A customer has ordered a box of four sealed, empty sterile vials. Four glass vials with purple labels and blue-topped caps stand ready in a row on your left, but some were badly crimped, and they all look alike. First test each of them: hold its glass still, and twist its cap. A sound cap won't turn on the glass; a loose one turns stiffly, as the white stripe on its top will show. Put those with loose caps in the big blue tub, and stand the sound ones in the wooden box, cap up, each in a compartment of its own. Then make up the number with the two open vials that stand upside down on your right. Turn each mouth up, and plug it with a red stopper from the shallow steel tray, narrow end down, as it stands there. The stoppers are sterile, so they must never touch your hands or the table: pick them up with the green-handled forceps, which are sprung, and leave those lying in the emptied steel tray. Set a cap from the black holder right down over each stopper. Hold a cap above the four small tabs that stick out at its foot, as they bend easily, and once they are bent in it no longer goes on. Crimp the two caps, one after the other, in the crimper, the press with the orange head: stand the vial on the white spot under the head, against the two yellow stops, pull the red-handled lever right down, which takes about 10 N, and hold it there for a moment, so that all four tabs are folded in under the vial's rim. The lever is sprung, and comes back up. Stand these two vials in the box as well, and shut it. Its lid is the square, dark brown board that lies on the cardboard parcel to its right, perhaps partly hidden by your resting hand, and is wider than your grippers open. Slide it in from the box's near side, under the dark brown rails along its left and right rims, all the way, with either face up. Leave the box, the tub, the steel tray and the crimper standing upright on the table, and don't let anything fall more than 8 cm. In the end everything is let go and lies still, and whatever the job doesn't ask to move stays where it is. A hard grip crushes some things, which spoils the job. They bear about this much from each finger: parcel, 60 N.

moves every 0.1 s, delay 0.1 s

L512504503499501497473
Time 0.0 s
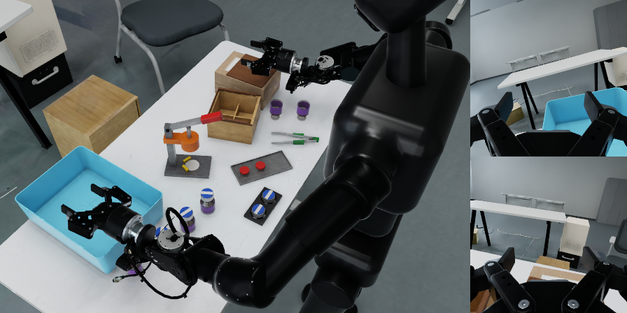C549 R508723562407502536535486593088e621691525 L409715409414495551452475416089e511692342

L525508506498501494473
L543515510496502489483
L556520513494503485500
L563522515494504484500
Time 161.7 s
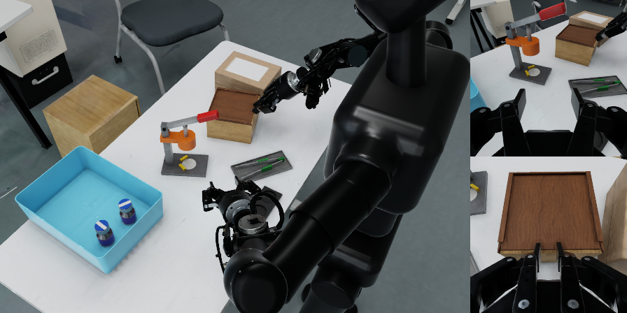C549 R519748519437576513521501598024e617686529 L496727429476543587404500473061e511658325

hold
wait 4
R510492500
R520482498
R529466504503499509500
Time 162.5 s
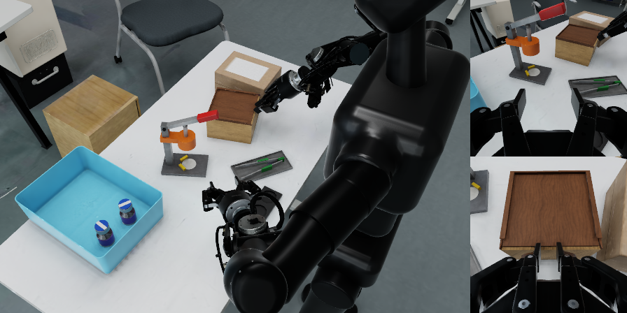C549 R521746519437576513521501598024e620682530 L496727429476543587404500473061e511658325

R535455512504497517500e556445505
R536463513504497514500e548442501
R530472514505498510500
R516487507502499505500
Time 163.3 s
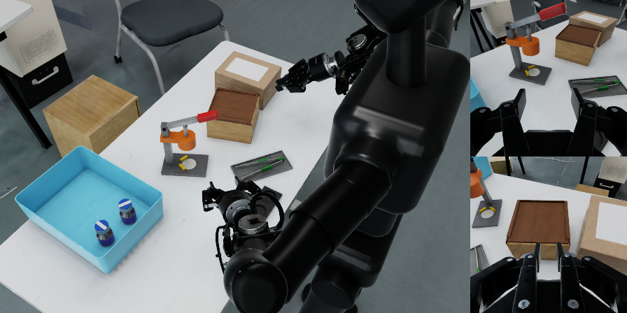C549 R535728523420559513516500599024e639660530 L496727429476543587404500473061e511658325

hold
hold
hold
hold
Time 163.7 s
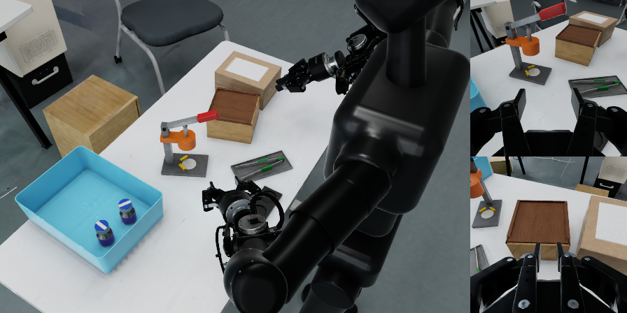C549 R535728523420559513516500599024e639660530 L496727429476543587404500473061e511658325

hold
hold
hold
hold
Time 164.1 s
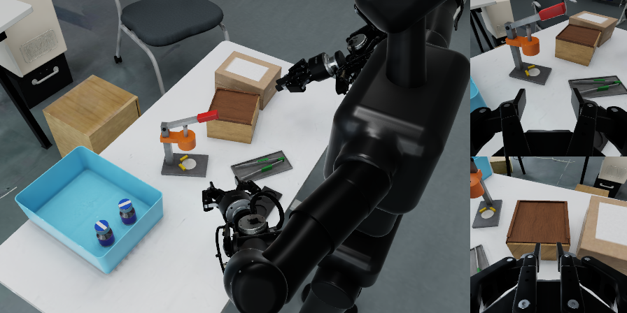C549 R535728523420559513516500599024e640660530 L496727429476543587404500473061e511658325

hold
hold
hold
hold
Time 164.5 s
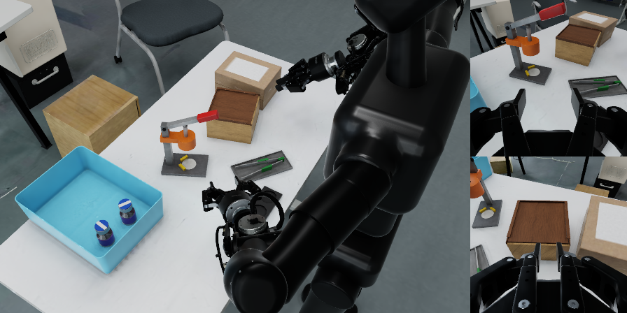C549 R535728523420559513516500599024e640660530 L496727429476543587404500473061e511658325

done
